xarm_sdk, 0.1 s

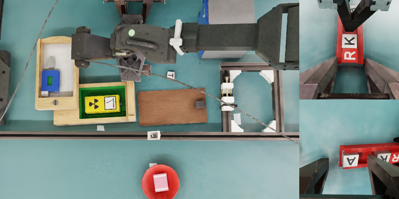R 99 64 17, 19 -1 -98, 98 -2 19, 47. L 174 65 13, -79 0 -61, 1 100 -1, 32. Camera -162 14 804, 18 1 -98, 1 -100 -1
right.set_servo_cartesian([99.3, 64.1, 17.3, 169.3, 0.7, 88.9])
right.set_gripper_position(592)
left.set_servo_cartesian([174.3, 64.5, 13.2, -179.5, -52.6, 179.2])
left.set_gripper_position(405)

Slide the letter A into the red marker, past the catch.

right.set_servo_cartesian([103.8, 66.2, 24.5, 166.7, -0.5, 89.5])
right.set_gripper_position(614)
left.set_servo_cartesian([175.3, 64.6, 9.1, -179.9, -52.0, 179.7])
left.set_gripper_position(0)
